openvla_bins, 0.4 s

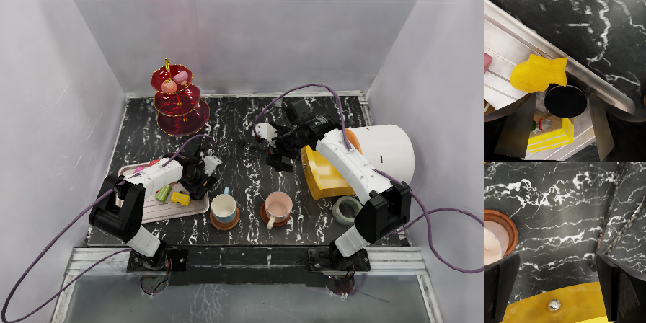R 115 -19 888, -53 26 80, 10 -93 36, 86. L -173 114 1021, 19 33 92, 74 57 -36, 59. Camera 953, -2 -51 -86

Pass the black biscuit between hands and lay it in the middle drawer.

112 124 123 116 76 146 233 128 127 129 129 129 127 160
